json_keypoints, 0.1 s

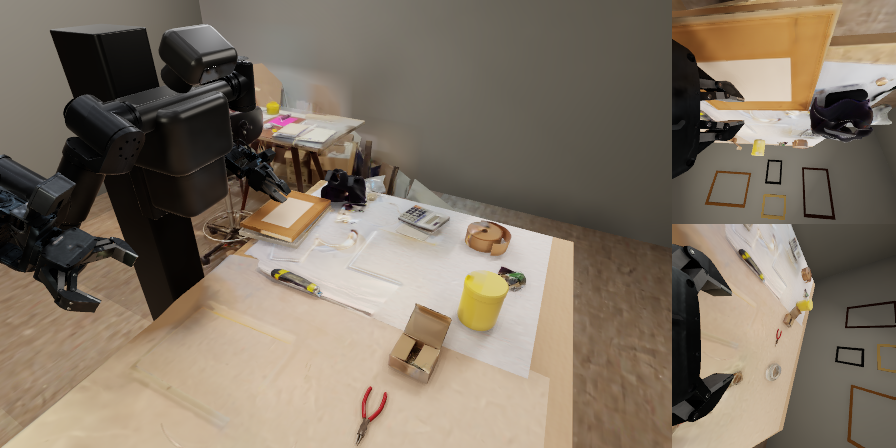R 258 -435 282, 76 31 -57, 39 -92 2, 107. L 126 223 96, 87 0 -49, 49 0 87, 30. Camera 780 -718 720, -37 75 -55, 90 44 0
{"right": {"points": [166.9, -472.3, 350.6, 233.5, -377.1, 280.4, 282.8, -493.7, 283.3]}, "left": {"points": [21.0, 222.5, 154.0, 138.2, 223.1, 117.8, 113.7, 223.0, 73.8]}}

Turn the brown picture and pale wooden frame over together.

{"left": {"points": [-94.5, 221.5, 119.5, 30.6, 222.1, 121.2, 11.5, 221.8, 53.0]}}
